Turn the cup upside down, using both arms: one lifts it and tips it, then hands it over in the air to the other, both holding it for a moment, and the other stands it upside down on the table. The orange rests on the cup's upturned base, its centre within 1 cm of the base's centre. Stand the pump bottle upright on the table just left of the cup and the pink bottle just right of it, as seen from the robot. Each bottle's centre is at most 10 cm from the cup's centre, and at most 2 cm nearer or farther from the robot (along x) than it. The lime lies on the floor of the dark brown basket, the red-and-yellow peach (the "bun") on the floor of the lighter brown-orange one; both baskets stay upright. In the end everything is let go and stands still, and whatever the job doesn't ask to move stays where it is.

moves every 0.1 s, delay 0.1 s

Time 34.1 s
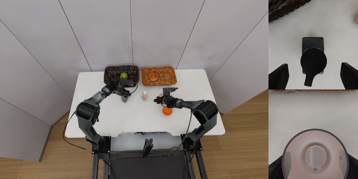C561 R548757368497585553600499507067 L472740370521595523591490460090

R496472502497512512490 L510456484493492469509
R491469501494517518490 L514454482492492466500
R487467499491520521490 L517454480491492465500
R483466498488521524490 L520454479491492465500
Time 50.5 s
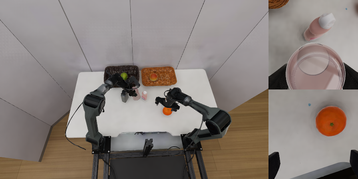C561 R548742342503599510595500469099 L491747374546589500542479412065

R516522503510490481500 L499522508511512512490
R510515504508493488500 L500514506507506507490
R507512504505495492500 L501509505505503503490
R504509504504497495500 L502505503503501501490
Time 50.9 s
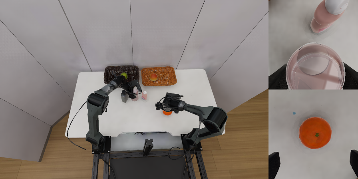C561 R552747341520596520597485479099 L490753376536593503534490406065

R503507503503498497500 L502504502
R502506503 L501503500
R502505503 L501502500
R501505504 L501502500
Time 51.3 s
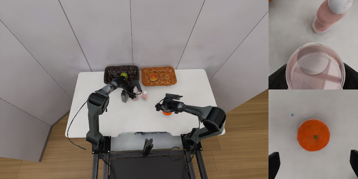C561 R553748341522595522597483480099 L490754377536593504533491406065

R500504504 L501502499
R500504504 L501502499
R500504504
R500504504 L501501499
R500504504 L501501499
R500504504
R500504504
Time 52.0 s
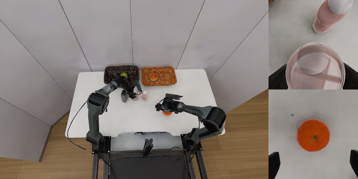C561 R552749341522595522597483481099 L491754377536593505533492406065

R501503503
R501502501
R502501501
R502501501
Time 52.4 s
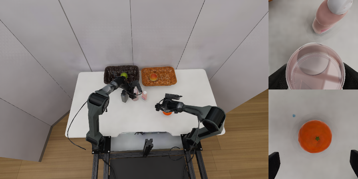C561 R552749342521595523597483481099 L491754377536593505533492406065

hold
R502501501
R502501500
hold
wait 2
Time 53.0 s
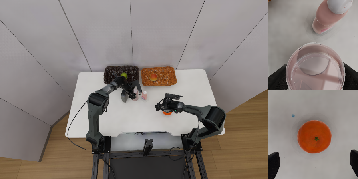C561 R552749342521595523597483481099 L491755377536593505533492406065

hold
R502510504 L501505499
R504520507 L501511498501500498490
R507533509 L501514499
R507540511 L501515499
R507537511 L501512501
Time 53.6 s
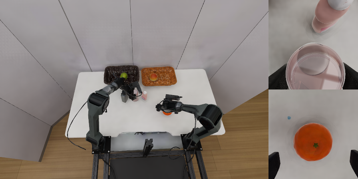C561 R555759344522595522596482481099 L491757377537593507533493406065

R506531509 L500512500
R504522507 L500508500
R503517505 L500505500
R501509503500500500460 L500504500499499500521
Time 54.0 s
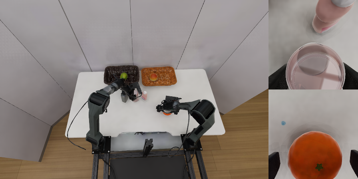C561 R557768347521595523597483481099 L491759376537593506533493406065

R501504502500500500460 L500504499499499500521
R500501501500500500460 L500504499499500500515
R500500500500501500460 L500504499
R500500500500501500460 L500504499
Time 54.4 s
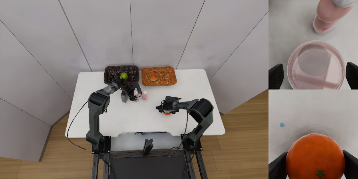C561 R557769347521595523597483481070 L491759377537593507533494406085

R500500500500500500460 L500504499
R500500500500500500460 L500504499
L495492498
L490479497
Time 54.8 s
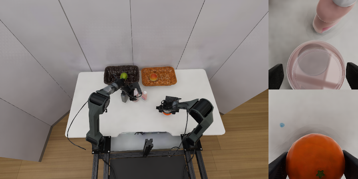C561 R557769347521595523597483481070 L491760377537593507533493406085

L480458494
L472441492
R499492500 L461438484499499501500
R499484501500499500490 L454442476
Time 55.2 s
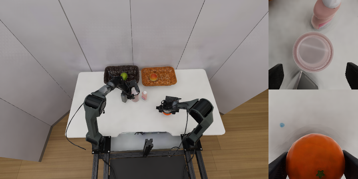C561 R557769347521595522597483480070 L484744374538592507533494406085

R493473504500492500490 L447459464498500502514
R486466508500485500490 L441476454498500502514
R474458513501476500490 L442491449498501502507
R464453516501470500490 L444499449
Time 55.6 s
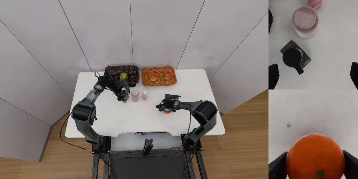C561 R554760349519595525598483493070 L466733362537593507535493407098

R457451519501466500490 L460501461
R454451520500464500490 L474500474
R452453521500463500490 L486499485
R450454521500463500490 L491499489
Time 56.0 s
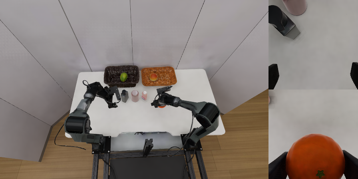C561 R540745356507595531594483531070 L456733352536593507534494406099

R447461521500463500490 L494499491
R444467522500463499490 L496499492
R441476523500463499490 L498499494
R439483524500462500490 L499499495
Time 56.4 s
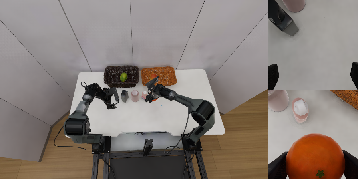C561 R523735365496595532574481565070 L454733351536593507534494406099

R438491524500462500490 L499499496
R437497524500462500490 L499499496
R442501521500465501490 L499498496
R447503519500468501490 L499498496
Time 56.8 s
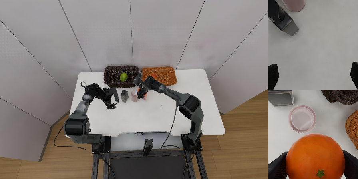C561 R504735374484595527541482589070 L454733351536593507534494406099

R461502513500477501490 L500499496
R473501508500484501490 L500499496
R485499503500491502490 L500498496
R490498501500495502490 L500498496
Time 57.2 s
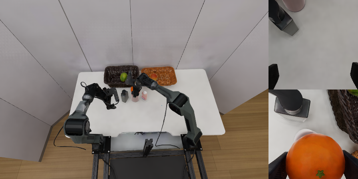C561 R495739378480595523522482596070 L454733351536593507534494406099

R493496500501497503490 L500499496
R494495501501499503490 L500499496
R495494501501499503490 L500498496
R495494500 L499499496
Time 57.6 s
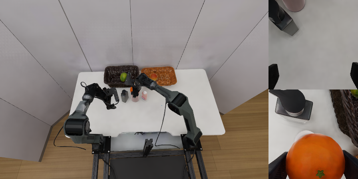C561 R494740378480595522520482596070 L454733351536593507534494406099

R495494500 L499499496
R495494500 L500499496
R495494500 L500498496
R495493500 L500498496
R496494500 L500498496
R497494501 L500499496
R497494501 L500499496
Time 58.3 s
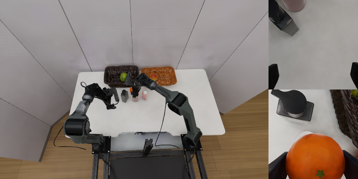C561 R493740378479595522520482596070 L454733350536593507534494406099

R497494501 L500499497
R498494501 L500499497
R498494501 L500499497
R498494501 L500499497
R497494501 L500499497
R498494501 L500499498
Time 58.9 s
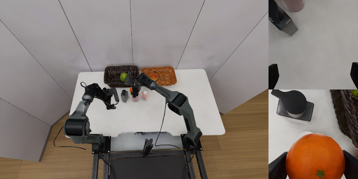C561 R493740378479595522520483596070 L454733350536593506534493406099

R498495501
R498495501
R498495501
R498495501
R498495501
R499495501
R499495501
R499495501
R499495501
R499495501
R500500501
R501505501
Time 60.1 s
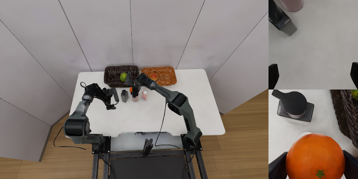C561 R493740378478595522520482596070 L454733350536593506534493406099

R501508500
R501511499
R501509500
R501507500
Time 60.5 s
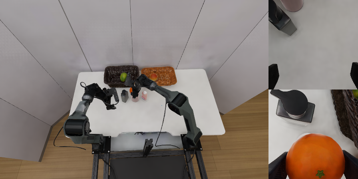C561 R493742378477595523520482596070 L454733350536593506534493406099

R501505500
R502504500
R502503499499500499525
R502503499499500499525
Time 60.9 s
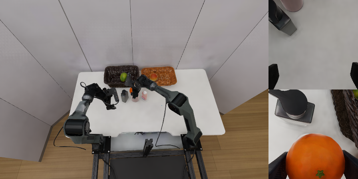C561 R493743378477594523520482596075 L454733350536593506534493406099

R501503499499500499520
R501503499
R501503499
R501503499
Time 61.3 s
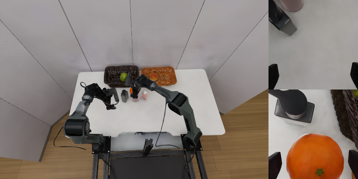C561 R493743378477595523520482596094 L454733350536593506534493406099

R501503499
R505491496
R508480493
R522466492
R534455492
R548457493501500500506
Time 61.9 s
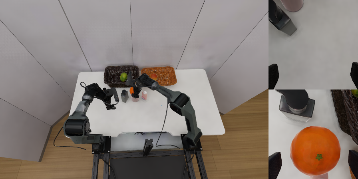C561 R497737376477595522520482596094 L454733350536593506534493406099

R556465493500500499506
R545479494
R532488495
R519495496
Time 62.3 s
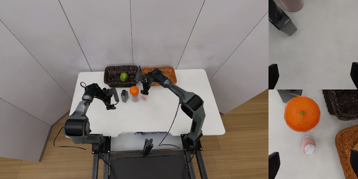C561 R513724376477594524521481596099 L454733350536593506534493406099

R512497495
R508498495
R507499496
R505500496
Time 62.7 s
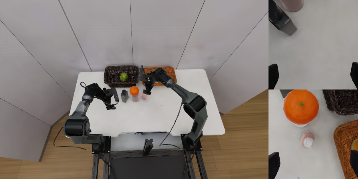C561 R515723376477594523520481596099 L454733350536593506534493406099

R504501496
R503501497
R503500497
R502500497
R502500497
R502500497
R502500497
R502500497
R502500497
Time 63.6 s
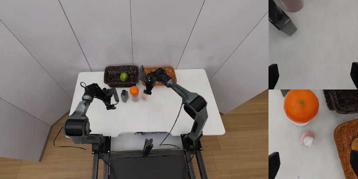C561 R516723375477595523520481596099 L454733350536593506534493406099

R502500498
hold
hold
hold
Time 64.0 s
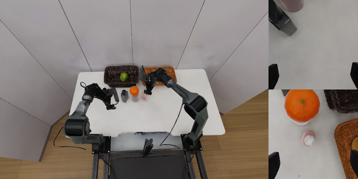C561 R516723375477595523520482596099 L454733350536593506534493406099

hold
hold
hold
hold
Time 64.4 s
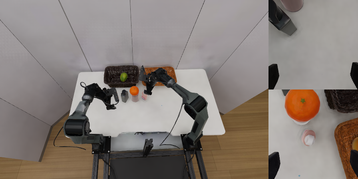C561 R516723375477595523520482596099 L454733350536593506534493406099

hold
hold
hold
hold
